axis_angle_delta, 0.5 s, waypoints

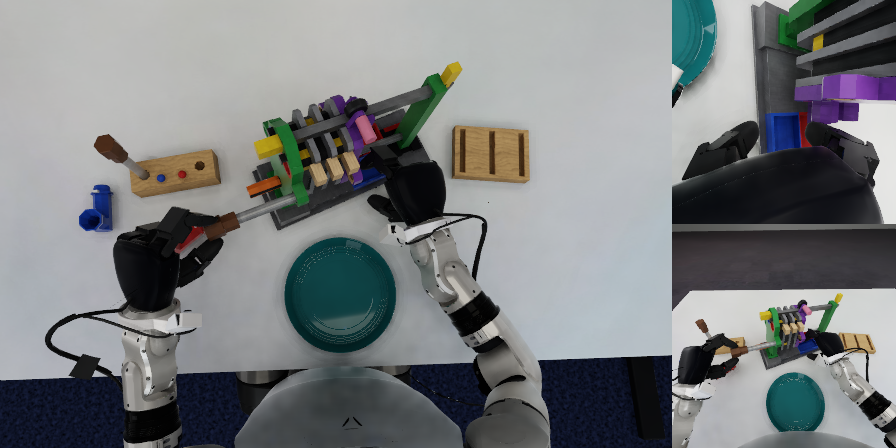R 351 -51 56, 36 58 -73, 77 25 59, 45, tips -14 53 126, -15 108 124, -48 41 56. L 260 170 151, 61 -61 -50, 62 -2 78, 25, tips 8 60 123, 10 93 130, 47 35 55. Camera 155 15 692, 20 -1 -98, -3 -100 1

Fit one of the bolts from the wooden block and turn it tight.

right position: 0.0 0.0 0.0; rotation: 0.54 0.32 -0.78 0.1; gripper: 5.1; thumb: 0.0 0.0 0.0; index: 0.0 -0.1 0.0
left position: 0.2 -0.6 -0.1; rotation: -0.40 0.91 0.13 23.3; gripper: 0.3; thumb: 0.0 0.0 0.0; index: 0.0 0.0 0.0
